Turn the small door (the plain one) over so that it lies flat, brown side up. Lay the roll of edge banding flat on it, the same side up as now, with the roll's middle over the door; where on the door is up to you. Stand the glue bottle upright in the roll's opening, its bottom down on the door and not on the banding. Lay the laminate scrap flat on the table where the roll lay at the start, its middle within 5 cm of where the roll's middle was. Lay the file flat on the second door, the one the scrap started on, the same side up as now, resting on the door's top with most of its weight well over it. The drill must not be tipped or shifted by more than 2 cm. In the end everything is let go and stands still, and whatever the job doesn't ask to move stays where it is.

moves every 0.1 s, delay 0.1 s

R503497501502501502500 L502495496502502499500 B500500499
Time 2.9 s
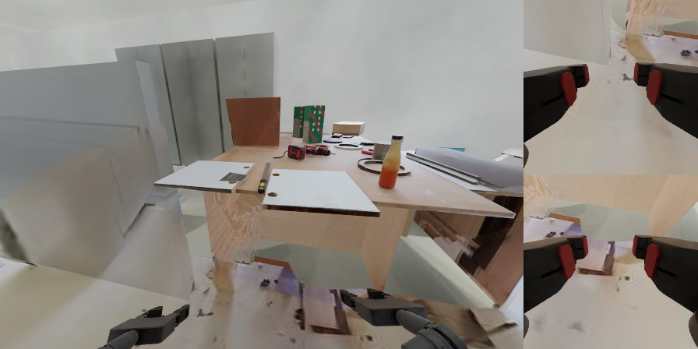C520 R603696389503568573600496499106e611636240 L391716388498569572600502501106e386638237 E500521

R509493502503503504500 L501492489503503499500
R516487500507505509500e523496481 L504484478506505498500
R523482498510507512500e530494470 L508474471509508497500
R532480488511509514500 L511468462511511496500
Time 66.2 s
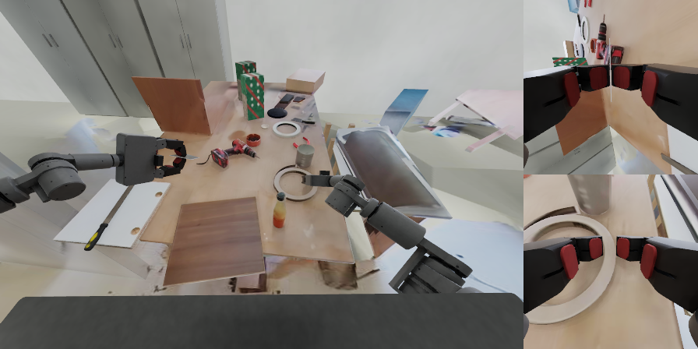C545 R566678415504572570600501493007e603613283 L402633413535557574475582449001e327571271 E500546

hold
R505503500499500499505
R506499501500501499496
R502494501
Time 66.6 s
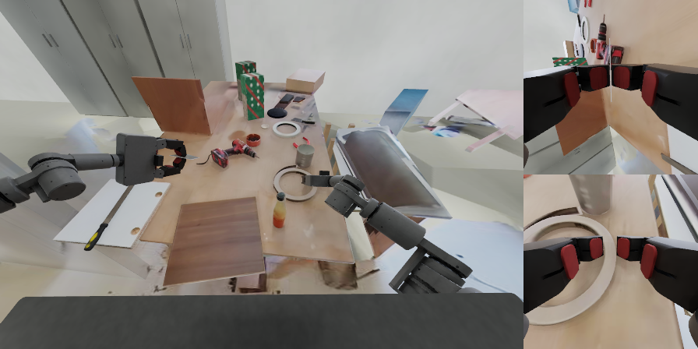C545 R566678414504572570600501494006e603613283 L402633413535557574475582449001e327571271 E500546

R501484502
R500477503501499499498
R501469505503500499498
R501465505503500500498
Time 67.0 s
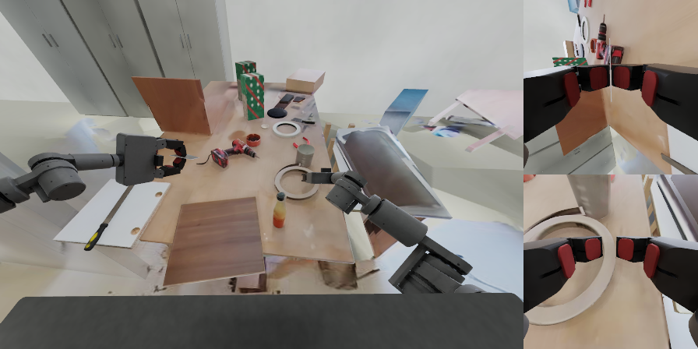C545 R567670415505571570600499494003e603611285 L402633413535557574475582449001e327571271 E500546

R501469504
R501474504502500500498
R500482503
R500488502
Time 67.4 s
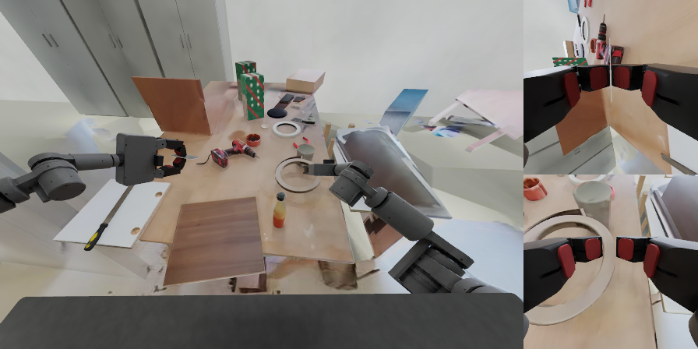C545 R567659416505569572600499494003e604609287 L402633413535557574475582449001e327571271 E500546

R500494501
R499498500
hold
hold
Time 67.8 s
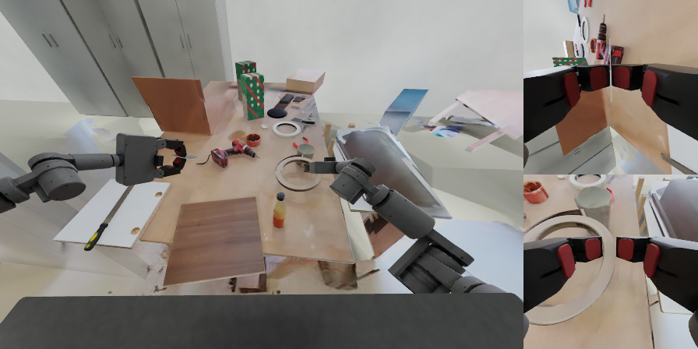C545 R568658416505569572600498494003e604608288 L402633413535557574475582449001e327571271 E500546

hold
R494498499501499500498
R487497497501498500498
R474497494500495500498
R462496492500492500498
R450495489500489500498
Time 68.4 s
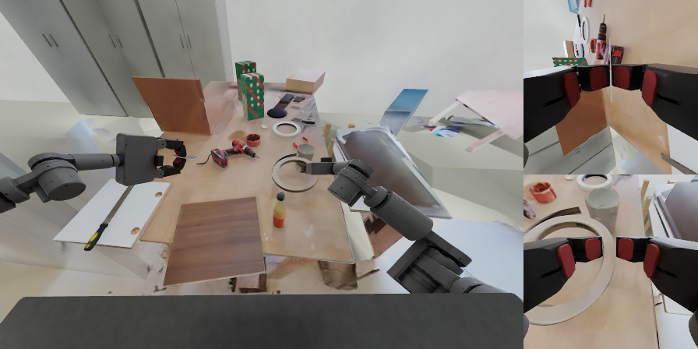C545 R558657414500568573600498501003e602609288 L402633413535557574475582449001e327571271 E500546

R443494487500488501498
R441493487500488501498
R441493487500487500498
R440493487500487500498
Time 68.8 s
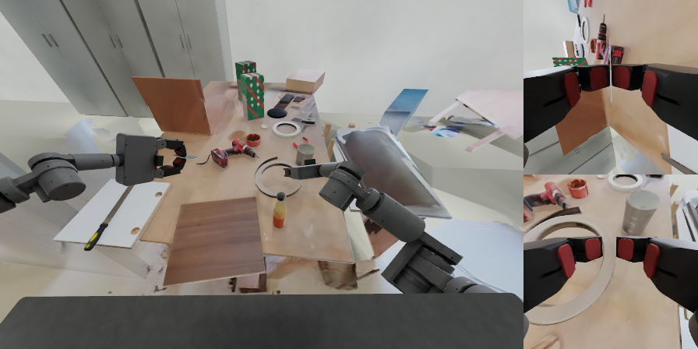C545 R533654408486569572598499520003e596608289 L402633413535557574475582449001e327571271 E500546

R440493486500488501498
R441494483500488501498
R442495481500487500498
R444497476500487500498
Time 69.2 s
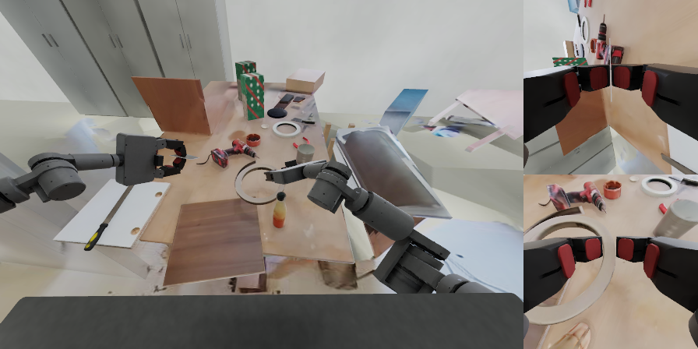C545 R508652401473568568593499538003e589606290 L402633413535557574475582449001e327571271 E500546

R446498473500488500498
R447499470500488500498
R447499468500487501498e493495502
R447499468500487501498e494492505
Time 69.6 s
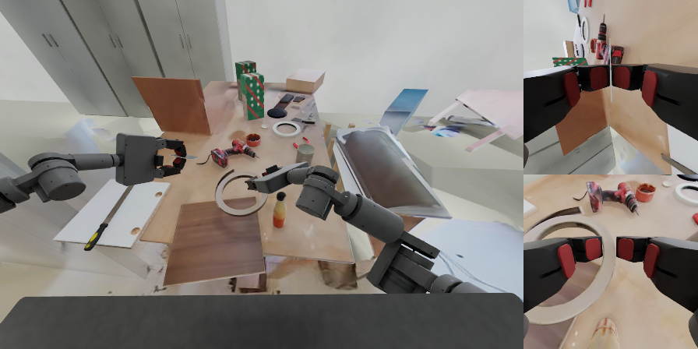C545 R485651388460568562584499554003e584604290 L402633413535557574475582449001e327571271 E500546

R448500468500487500498
R448500468500488500498
R447499468500488500498
R451502470500488500498e489486507
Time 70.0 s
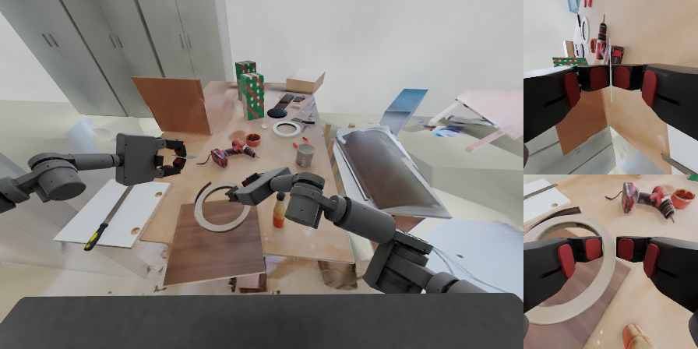C545 R463651375450568553572499569003e579601291 L402633413535557574475582449001e327571271 E500546

R455504472500489501498e492485508
R466512480500492500498
R476521485500494500498
R486527491500497500498
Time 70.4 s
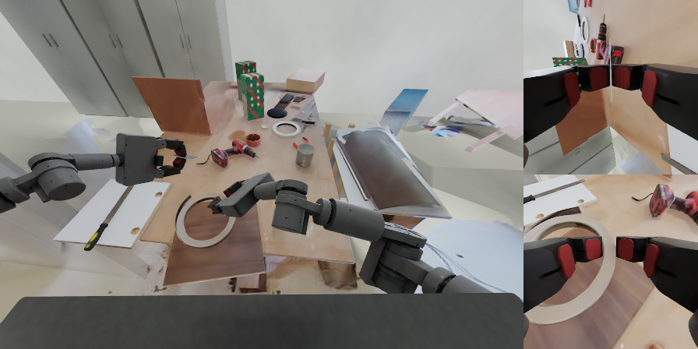C545 R449655366444568547563499577003e575598292 L402633413535557574475582449001e327571271 E500546

R495532497e504503499
R498530499e507501501
R500526500
R500518500
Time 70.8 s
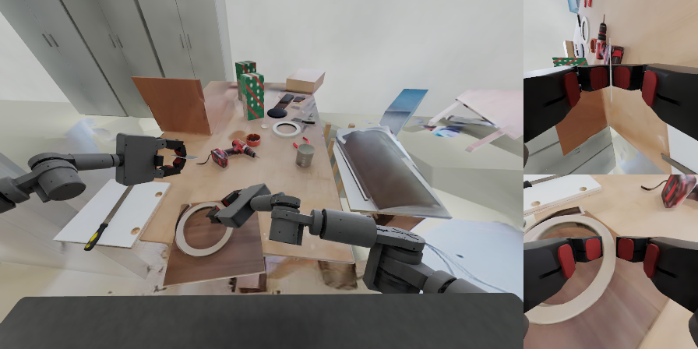C545 R446669364443568546562499579003e575600290 L402633413535557574475582449001e327571271 E500546

R500512500
R499507500
R500505500e504496504
R500502499500499500540e505495506
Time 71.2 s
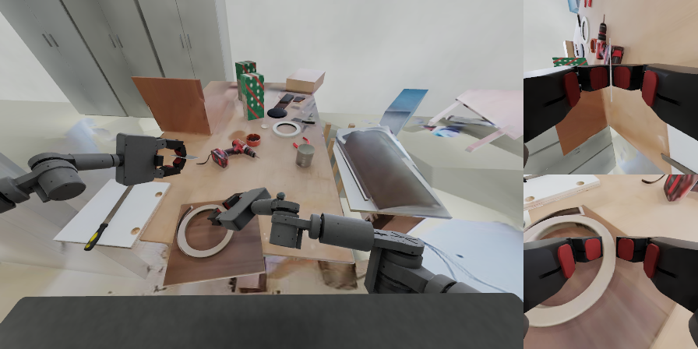C545 R447673364443568546563500578002e575601290 L402633413535557574475582449001e327571271 E500546

R501500500500499500540
R501500499500499500540
R501501499500500500536
R501493500501500500527
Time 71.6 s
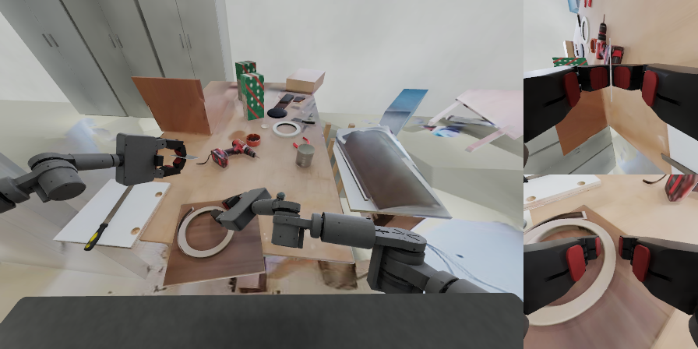C545 R446672364442567546562500579079e576600291 L402633413535557574475582449001e327571271 E500546

R500485501501500500510
R500480500500500500514e501488509
R500475501500500499514e500486510
R500478501500499499509
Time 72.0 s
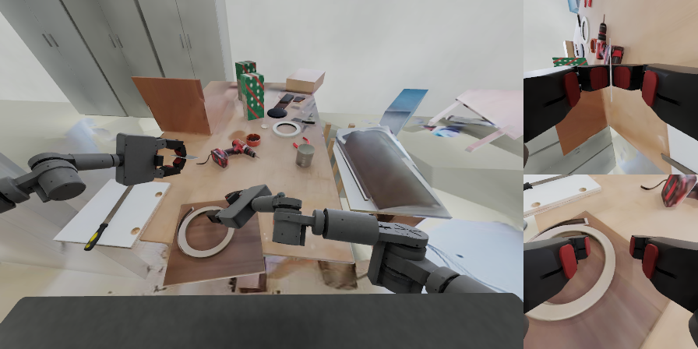C545 R447664365442568546562500578094e577597293 L402633413535557574475582449001e327571271 E500546

R500483500500499500512
R499491500
hold
hold
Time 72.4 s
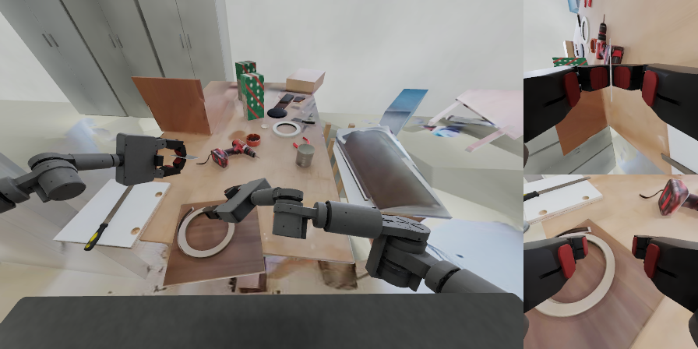C545 R446660364442567545561500579106e577596294 L402633413535557574475582449001e328571271 E500546

hold
R500500493502501501500 L507501500
R500500486503501503500 L515502500500501500500
R500501472505502506500 L528504500499503500500
R501502462508503509500 L539506500499503500500
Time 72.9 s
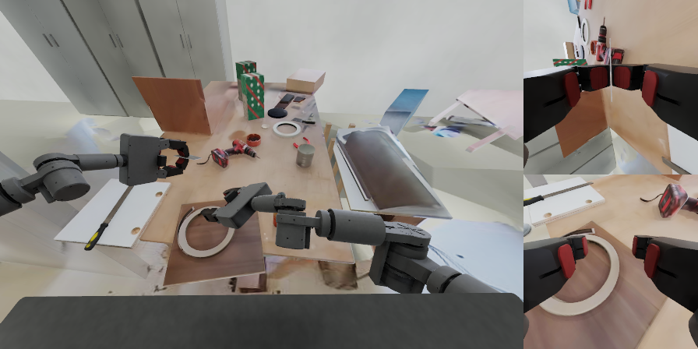C545 R446658358439562550563499578106e581604288 L408635413536558573475582448001e331575274 E500546

R501502451511504512500 L551507501500503500500e526528521
R501502443513505513500 L558508501500504501500e533531524
R504502442512504513500 L562509500499504501500
R507501444512503513500 L562509500499504500500
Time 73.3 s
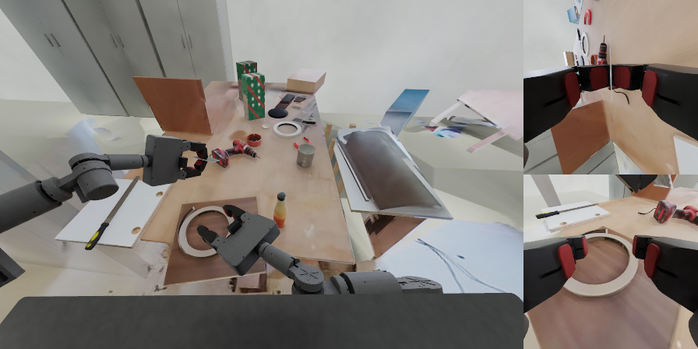C545 R447660336433540563568499573106e591623265 L433639413540559570471581449001e343585284 E500546

R519502454510502510500 L562507500499504500500
R530502463509500508500 L562508500499504501500e547524520
R545502476507499506500 L562508501500504501500e551525517
R554501483505497504500 L562508500500504500500
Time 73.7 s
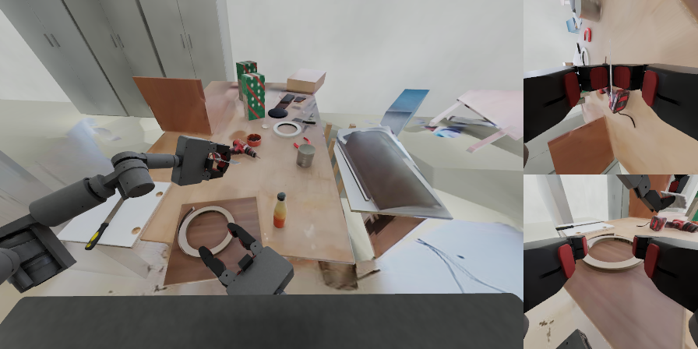C545 R459660319429523567569501573106e607629247 L460641414544559567467580451001e361592293 E500546

R559502488504497503500 L562509499499504500500
R561503490504497503500e563478495 L563508500499504500500
R561502490504496503500e559473498 L563507500499504501500e557510508
R560503489504496503500 L563508500499504501500e560509504
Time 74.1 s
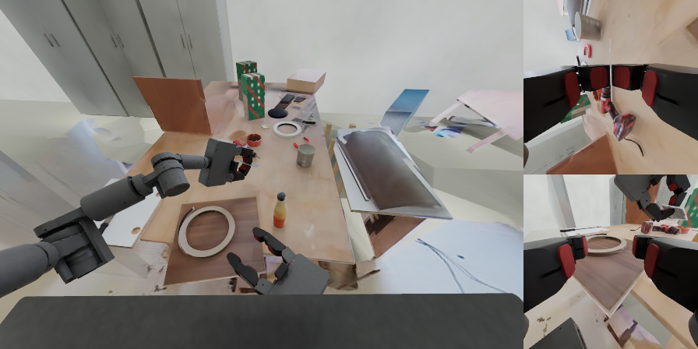C545 R481660316426516565566501575106e630623245 L482646413546561564464579451001e379595299 E500546

R559502492504496502500 L564508499499504500500
R559501494504496502500 L563507499500505500500
R555501506502496500500 L561508499500504500500
R550500516500496498500 L560509499499504500500e554483500
